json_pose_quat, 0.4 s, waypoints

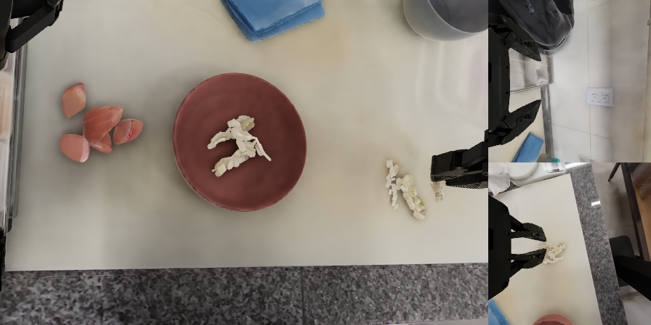R 250 -349 62, -1 0 -100, 24 97 0, 20. L 487 231 188, 95 -13 -28, -14 -99 -2, 95. Camera 147 193 716, 17 -35 -92, -6 -94 34
{"right": {"position": [0.250, -0.349, 0.062], "rotation": [0.007, -0.121, -0.993, -0.001], "gripper": 0.020}, "left": {"position": [0.487, 0.231, 0.188], "rotation": [0.036, 0.798, -0.060, 0.599], "gripper": 0.095}}

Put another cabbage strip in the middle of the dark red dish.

{"right": {"position": [0.253, -0.351, 0.089], "rotation": [0.001, -0.120, -0.993, 0.001], "gripper": 0.000}}
